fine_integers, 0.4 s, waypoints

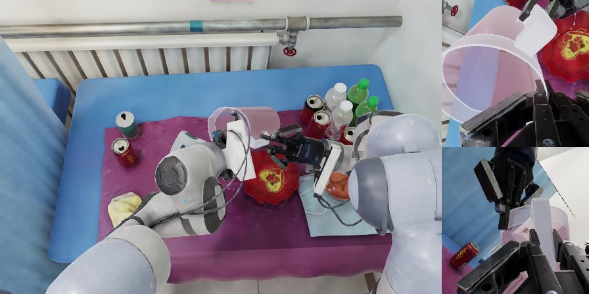R 447 -75 282, 11 94 31, 60 -31 74, 20. L 430 7 267, 52 -37 -77, -86 -20 -48, 5. Camera 1 42 1142, 45 0 -89, -4 -100 -2
44729,-7524,28246,-6374,-14908,-21407,1964,42983,746,26689,-21417,19395,-10330,468

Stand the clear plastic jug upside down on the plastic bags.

44714,-7530,28423,-6349,-14934,-21478,33,43008,749,26861,-21412,19393,-10356,443
